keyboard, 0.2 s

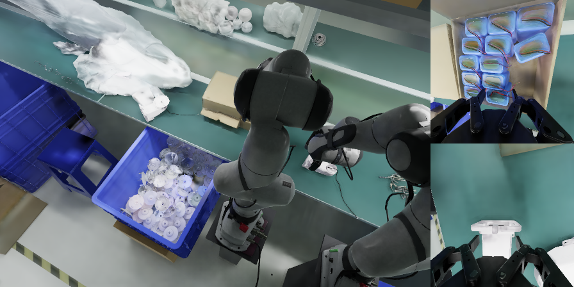R 476 1097 552, -7 100 5, 61 0 79, 88. L 240 988 752, -23 97 12, 87 25 -42, 70. Camera 1528, 0 86 51, 100 0 0

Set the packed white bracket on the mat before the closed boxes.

L> d6 s3 k1 l2 x1
